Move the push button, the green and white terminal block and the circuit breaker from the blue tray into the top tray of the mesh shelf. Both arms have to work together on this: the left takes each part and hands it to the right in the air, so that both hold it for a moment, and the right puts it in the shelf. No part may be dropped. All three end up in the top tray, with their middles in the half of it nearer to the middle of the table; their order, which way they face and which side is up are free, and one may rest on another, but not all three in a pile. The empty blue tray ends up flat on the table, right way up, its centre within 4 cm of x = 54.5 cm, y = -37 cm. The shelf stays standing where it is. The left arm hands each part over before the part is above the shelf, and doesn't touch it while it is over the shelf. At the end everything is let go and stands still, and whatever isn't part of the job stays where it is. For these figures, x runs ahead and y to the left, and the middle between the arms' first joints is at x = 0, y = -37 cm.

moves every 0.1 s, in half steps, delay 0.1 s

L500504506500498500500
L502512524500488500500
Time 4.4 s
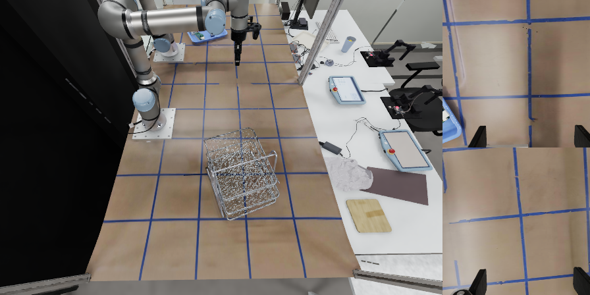C561 R522664469503600497491498400088 L497675594487599501498500400088

L507528552498476502500
L508546588498460502500
L506564624496442504500
L499582656494426504500
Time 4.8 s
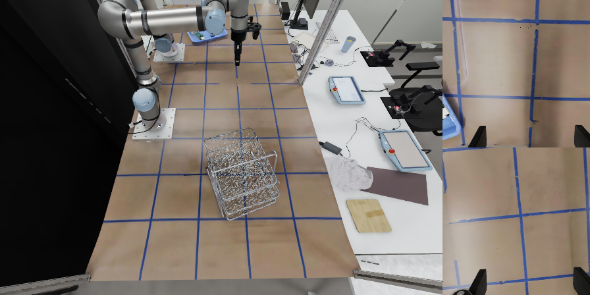C561 R522664469503600497491498400088 L498678599487599499506500400088

L488598684494412506500
L472612707492400506500
L450622721490388508500
L455596673492412506500
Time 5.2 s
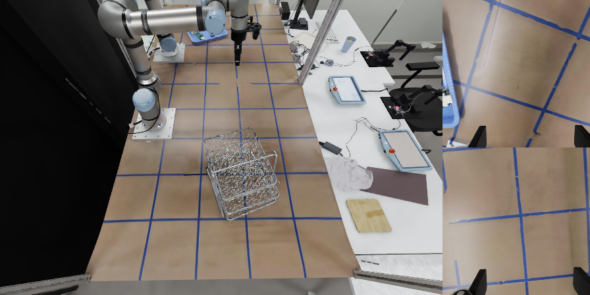C561 R522664469503600497491498400088 L497689620486599492540498408088

L437600675492406506500
L417606674492400506500
L396618684490386506500
L374626684488376506500
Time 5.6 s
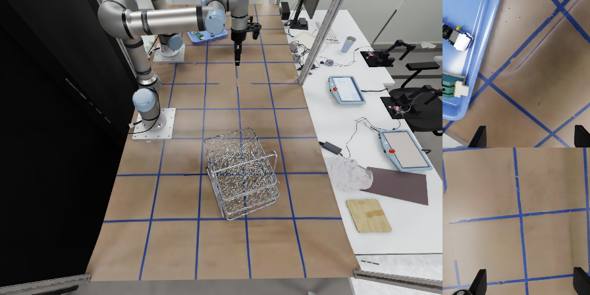C561 R522664469503600497491498400088 L490702643488598483573497432088

L395598638490402504500
L384596626490402504500
L378594612490402504500
L368598605488396504500
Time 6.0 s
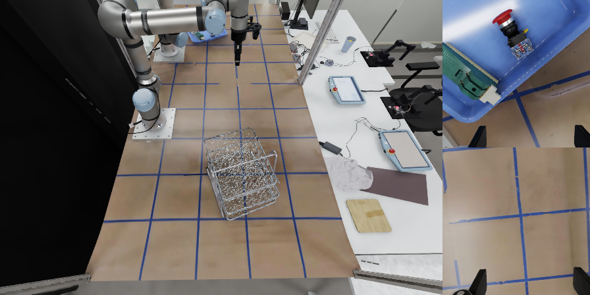C561 R522664469503600497491498400088 L476716662496597475596497472088

L362598595488394504500
L365594579488396502500
L377584562488406502500
L395570546490418500500
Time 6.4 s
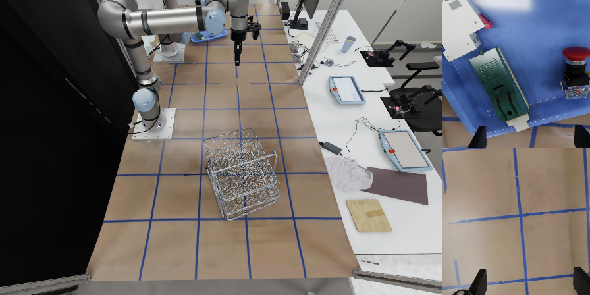C561 R522664469503600497491498400088 L460727674506595470599498515088

L417556532492434500500
L440540519494452500500
L462524511496468500500
L478514506498482500500
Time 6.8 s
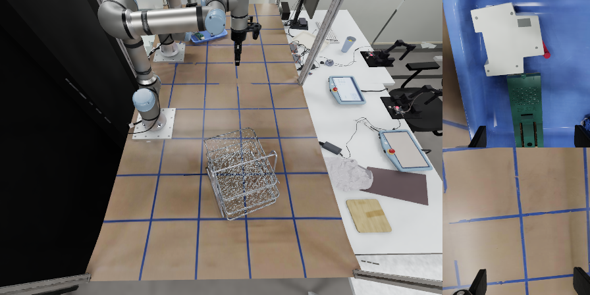C561 R522664469503600497491498400088 L449735679515594470590500543088

L488506504500490500500
L494502502
hold
hold
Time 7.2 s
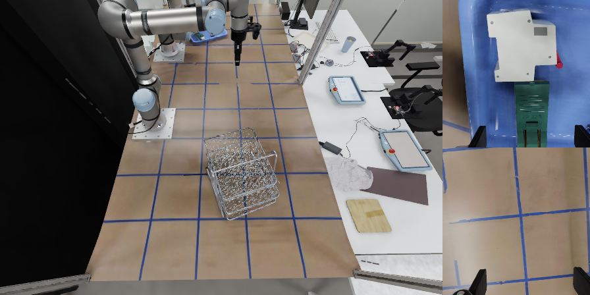C561 R522664469503600497491498400088 L447736679516594470588500548088

hold
hold
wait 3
L508506494496500498478
L518512488494498498478
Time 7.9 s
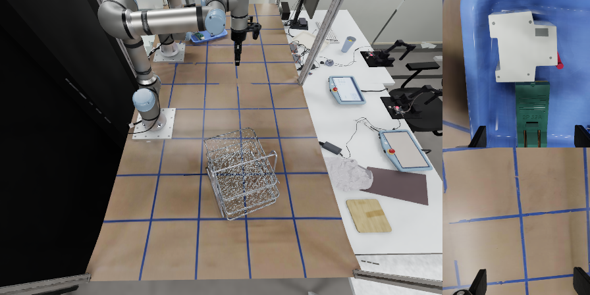C561 R522664469503600497491498400088 L447736679517594470587500548088

L522522484492498496478
L524528480492498496490
L518536484494498498493
L514542488
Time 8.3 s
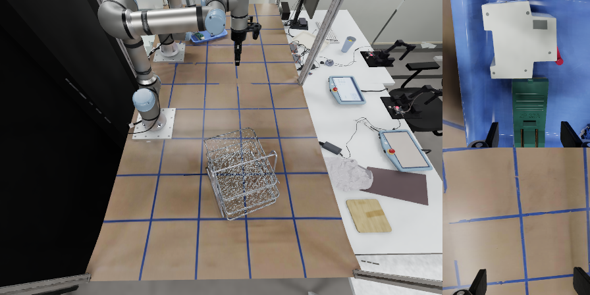C561 R522664469503600497491498400088 L449738678518593468587500549066

L508546492
L504548496
L502548498
L502548498
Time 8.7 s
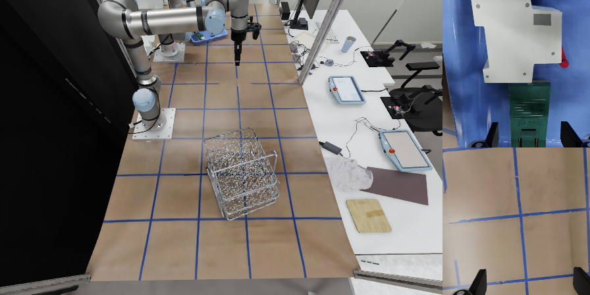C561 R522664469503600497491498400088 L450743677518593467587500550066

L502540498500502500485
L500534498500502500485
L500524498500502500485
L500516498
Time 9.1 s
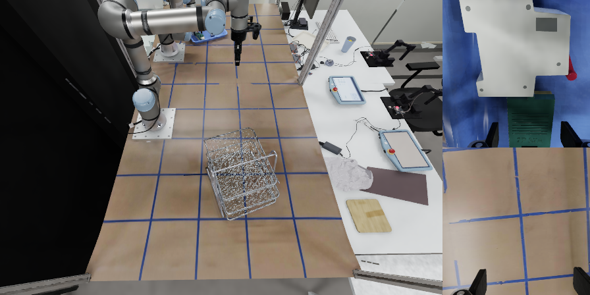C561 R522664469503600497491498400088 L450748677518593467587500550060

L500510498500500500460
L500506498498500500460
L500504498498500500460
L500502498498500500460
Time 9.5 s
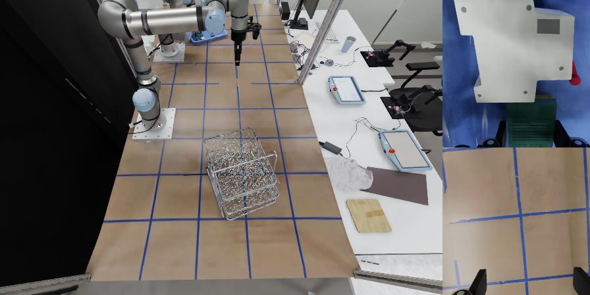C561 R522664469503600497491498400088 L450749677518593467587500549048

L500474500500500500460
L500444500500500500460
L514406486500502500460
L530376475500504500490
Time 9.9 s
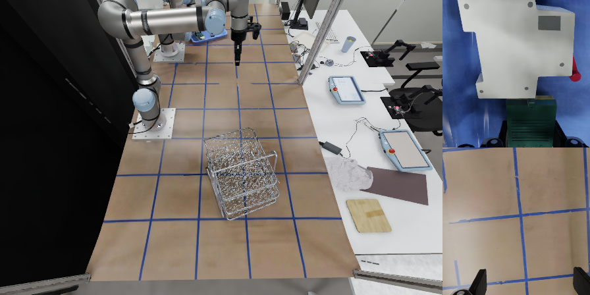C561 R522664469503600497491498400088 L450747676518592467587501549046

L557370449500510500490
L581374426500514500490
L596380408500516500490
L579412422502514500490
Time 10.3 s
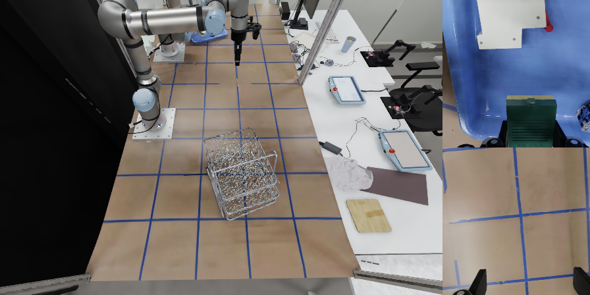C561 R522664469503600497491498400088 L456733671517592466589501546046

L584414416502514498490
L588416412502514498490
L600408404500516498490
L608402396500518500490
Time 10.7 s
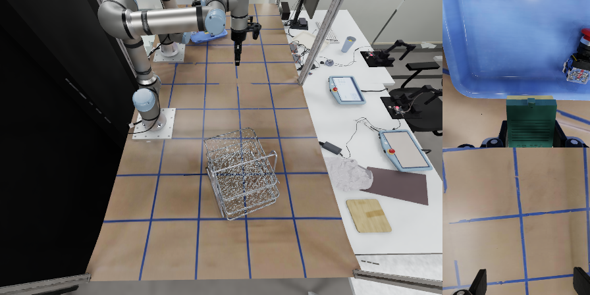C561 R522664469503600497491498400088 L467722661515593465591500541046

L586422418500514500490
L588420414500516500490
L590418412500516500490
L600410404500516500490
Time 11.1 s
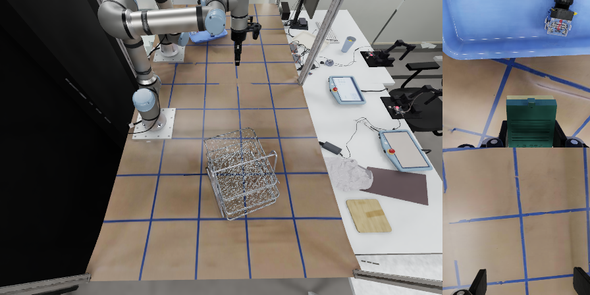C561 R522664469503600497491498400088 L478712650513593464594500535046

L598412406500516500490
L590418412500514500490
L567440435500510500490
L543460457500508500490
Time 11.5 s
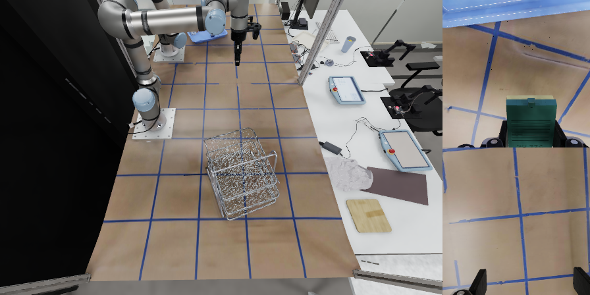C561 R522664469503600497491498400088 L490702640510593464596500528046

L524476476
L512486488
L506492494
L502494496
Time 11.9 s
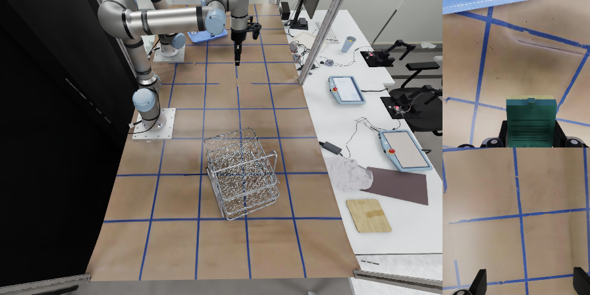C561 R522664469503600497491498400088 L494699636509593463597500526046

L502496498
hold
hold
hold
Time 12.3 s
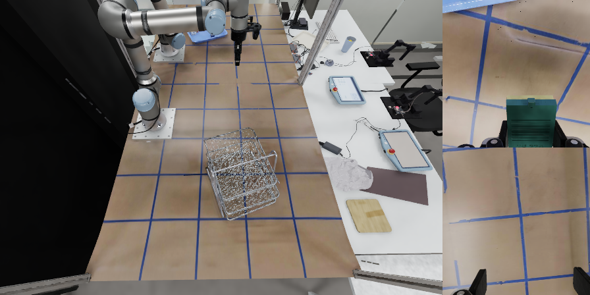C561 R522664469503600497491498400088 L494698635509593463597500526046

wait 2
L502502494
L513500472502502500490
L529496437502506502490
L544494395504510502490
L557490349504514502490
L562486305506518502490
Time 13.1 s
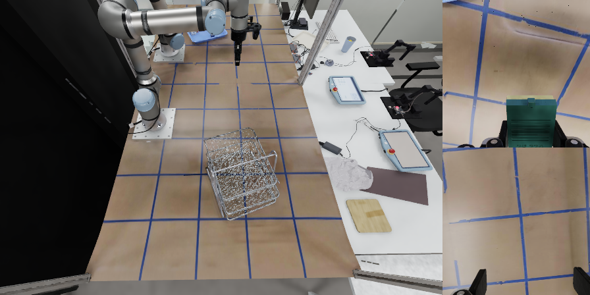C561 R522664469503600497491498400088 L497698629508593464597501524046

L557484263506520502490
L545482229506522502490
L528486281504516500490
L511484266504518500490
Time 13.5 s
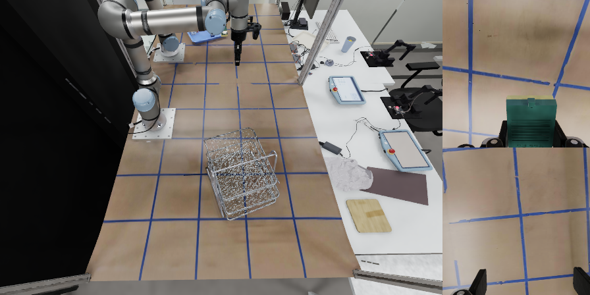C561 R522664469503600497491498400088 L504696603505594466599501516046

L493482256502518500490
L475480236502518498490
L474484290500514498490
L460486293500514498490
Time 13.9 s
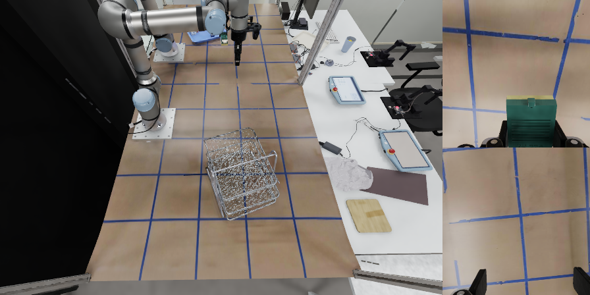C561 R522664469503600497491498400088 L504694574502594466600501509046

L450486309500514498490
L447488325498512500490
L453490359498510500490
L466494405500506500490
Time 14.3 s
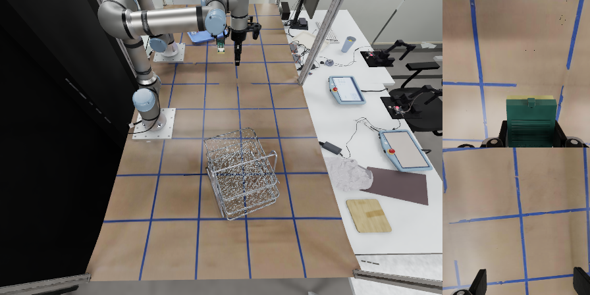C561 R522664469503600497491498400088 L499692550501594466600500503046

L479496444
L489498470
L496500486
L498500494
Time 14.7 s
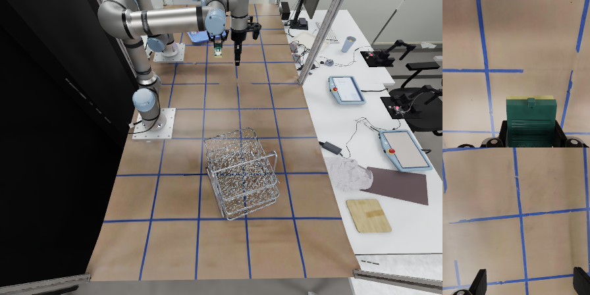C561 R522664469503600497491498400088 L496692542500594466600500501046

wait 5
R500500502
R498502508502506500500
R496506518504512500500
R495510530506520498500
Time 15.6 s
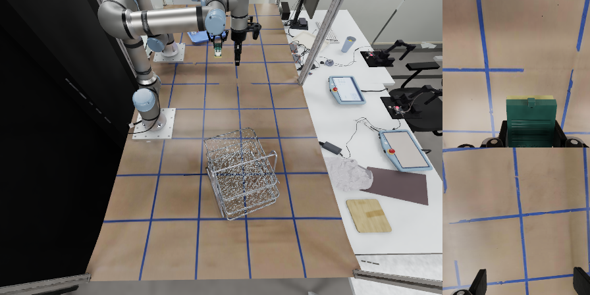C561 R522664469503600497491498400088 L496692541500594466600500501046

R491514542508528498500
R487518554510536498500
R483520566514542498500
R479522576516550500500
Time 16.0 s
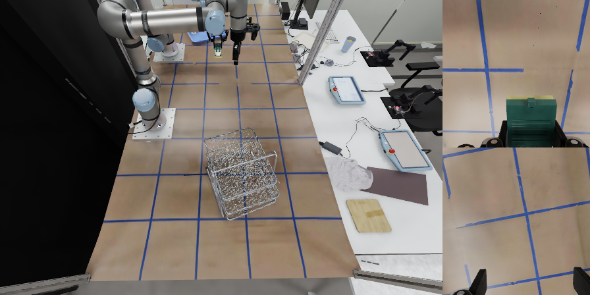C561 R521666474504600500480501402088 L496692541500594466600500501046

R476524584518556502500
R472526593520562502500
R468528599520566504500
R464528603522570506500
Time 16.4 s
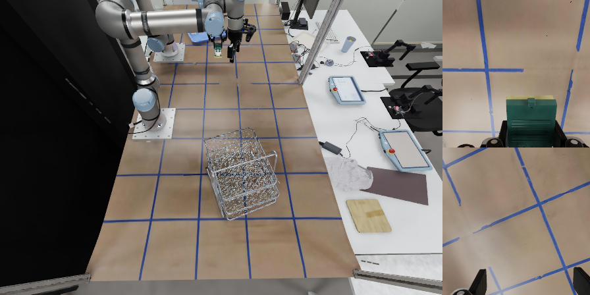C561 R519669483504600506458507409088 L496692541500594466600500501046

R460528607522572508500
R456528607524574512500
R452528607524574514500
R450528607524574516500
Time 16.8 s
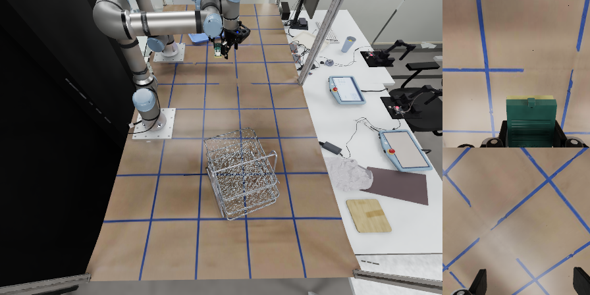C561 R514672496504599514433513427088 L496692541500594466600500501046

R448526605522574518500
R446524601522572520500
R444524597520570520500
R444522591518566522500
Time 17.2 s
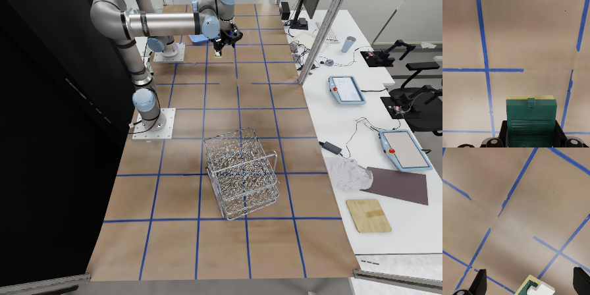C561 R508675508503597522413514452088 L496692541500594466600500501046

R446520585518562522500
R447518577516556522500
R451516569514550520500
R455512561512544518500
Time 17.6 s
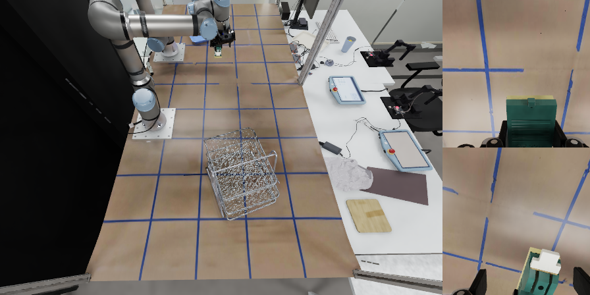C561 R502678519501596529403508478088 L496692541500594466600500501046

R461510551510538516500
R469508541508530514500
R477506528506522510500
R484504518504514506500
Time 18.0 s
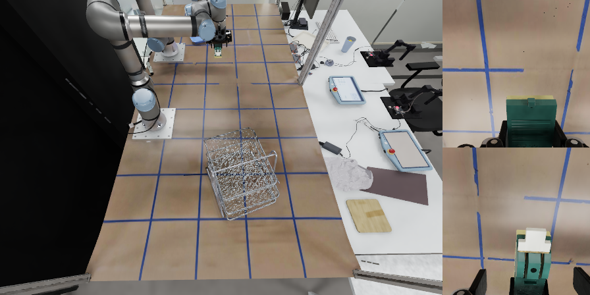C561 R497680525500594533400502494088 L496692541500594466600500501046

R490502510502508504500
R494500506
R496498504
hold
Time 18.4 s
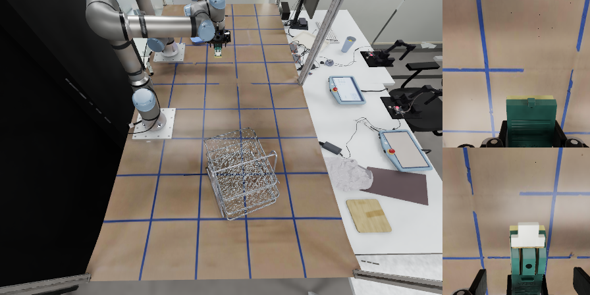C561 R496680526500594534400500499088 L496692541500594466600500501046

hold
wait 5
L500488490
L500476480500498500490
L500456480
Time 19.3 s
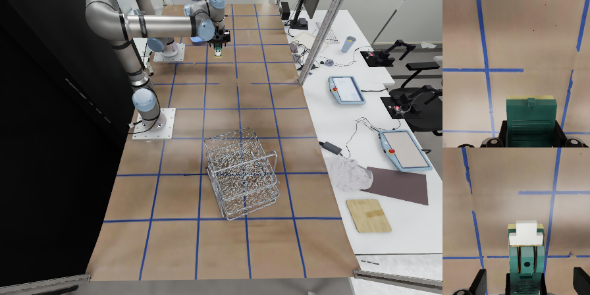C561 R496680527499594534400500499088 L496691541500594466600500501046

L500440484
L500436490
L500436494
L500446496
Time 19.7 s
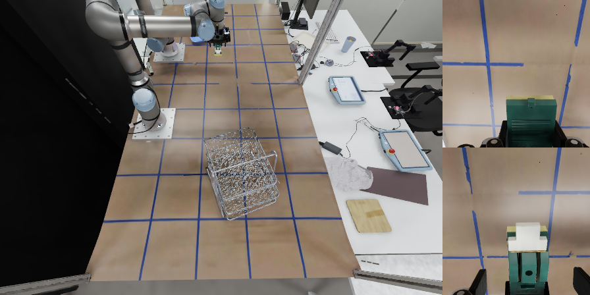C561 R496680527499594534400500499088 L496685539500594466600500502046

L500458498
L500472498
L500484500
L500490500
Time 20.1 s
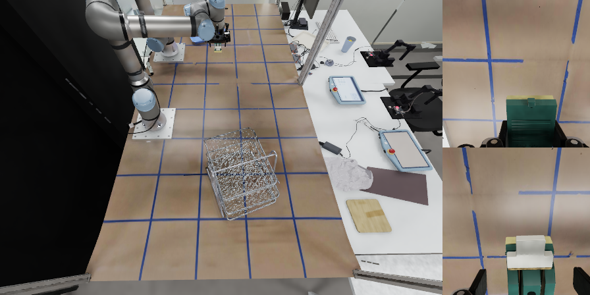C561 R496680527499594534400500499088 L496680539500594466600500502046

L500494500
hold
hold
hold
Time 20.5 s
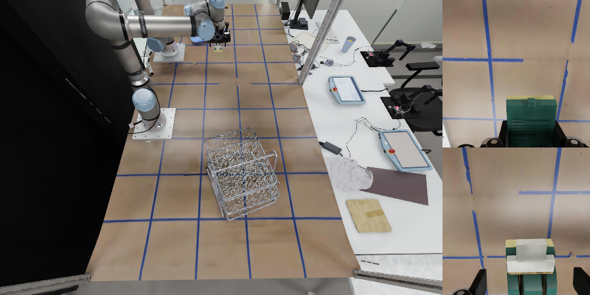C561 R496680527499594534400500499088 L496679539500594466600500502046

hold
hold
R500502500500500500460
R500500500500500500460
R500500500500500500460
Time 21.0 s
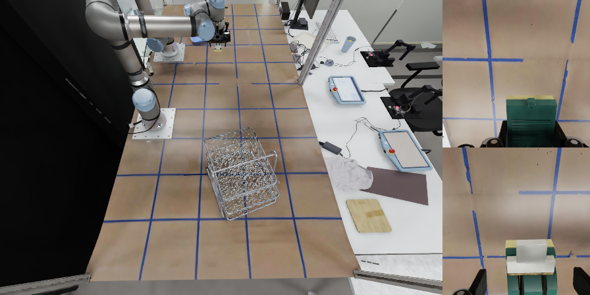C561 R496680527500594534400500499088 L496679539501594466600500502046

hold
R500500500500500500460
R500500500500500500460
R500500500500500500460
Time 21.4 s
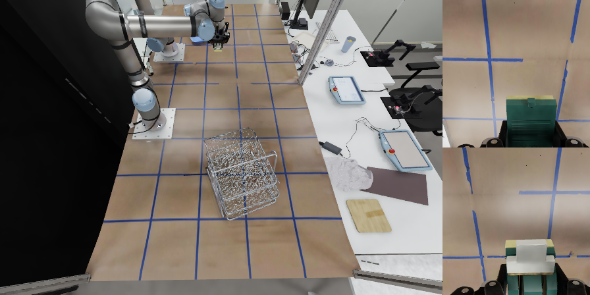C561 R496680527500594534400500499048 L496679539501594466600500502046

R500500500500500500460
R500500500500500500460
R500500500500500500460
R500500500500500500460 L500500500500498500515
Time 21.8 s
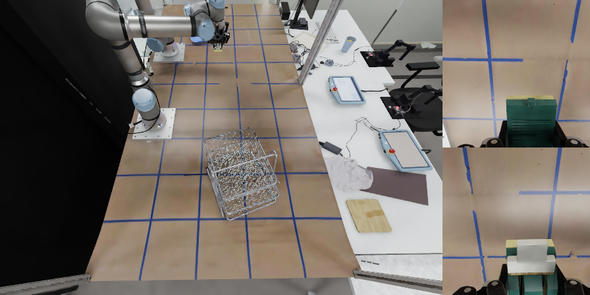C561 R496680527500594534400500499046 L496679538501594466600500502046

L500500500500498500515
L500500500500498500515
R500498500 L500500500500500500515
R500486482 L500488518500500500512
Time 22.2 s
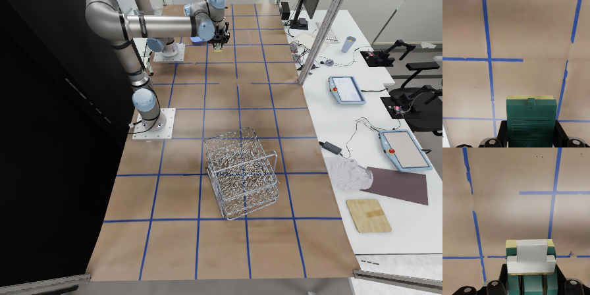C561 R496680527500594534400500499046 L496679539501594466600500503055

R499476464 L499476536
R501464446 L499464554
R501454436 L501456564
R501462448 L501462552
